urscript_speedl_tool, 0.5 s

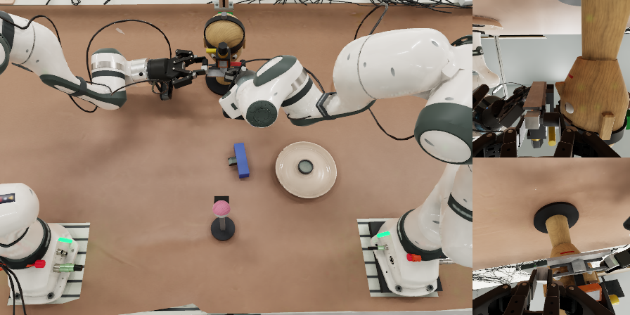R 33 872 692, -10 60 80, -98 -19 1, 19. L -96 883 725, 98 -20 -2, 2 -1 100, 49. Camera 1072, 1 91 42, 100 -1 0

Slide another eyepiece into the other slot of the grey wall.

speedl(in_tool([-0.003, 0.002, 0.005, 0.00, 0.00, 0.00]), a=5) # right
rq_move(255) # right
speedl(in_tool([0.001, -0.001, 0.004, 0.00, 0.04, 0.01]), a=5) # left
rq_move(232) # left
